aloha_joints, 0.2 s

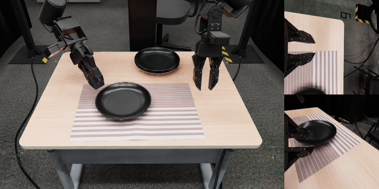R joints 10 -16 -3 -86 -73 48 -9, 363 -180 50, 48 48 -73, -38 -64 -67, 23. L joints -11 12 -7 -94 46 76 36, 439 212 103, 35 0 -94, 2 -100 0, 34. Camera 1074 -10 607, -76 0 -65, 1 100 0
[-0.188, 0.208, -0.123, -1.638, 0.806, 1.335, 0.622, 0.32, 0.182, -0.279, -0.058, -1.500, -1.280, 0.841, -0.163, 0.21]

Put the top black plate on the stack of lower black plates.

[-0.188, 0.208, -0.123, -1.638, 0.806, 1.335, 0.622, 0.31, 0.154, -0.295, -0.006, -1.452, -1.285, 0.800, -0.146, 0.21]
